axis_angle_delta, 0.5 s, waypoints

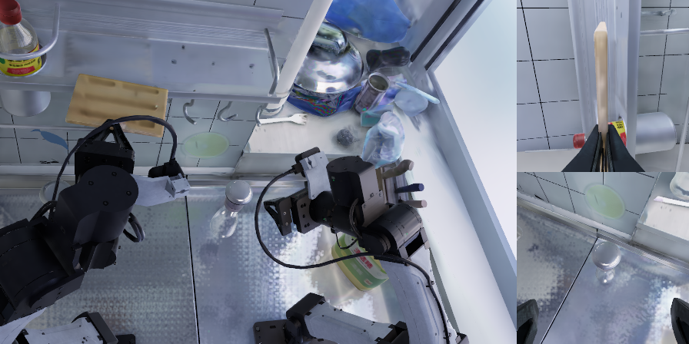R 182 -136 359, 64 30 -71, 43 -90 0, 98. L 176 189 561, 98 -14 -13, -12 3 -99, 5. Camera -228 208 1120, 49 -31 -81, -16 -95 27

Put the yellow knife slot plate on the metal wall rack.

right position: 0.0 0.0 0.0; rotation: 0.16 0.47 -0.87 0.1; gripper: 9.8
left position: 4.6 -0.4 -0.6; rotation: 0.01 0.16 0.99 6.6; gripper: 0.0
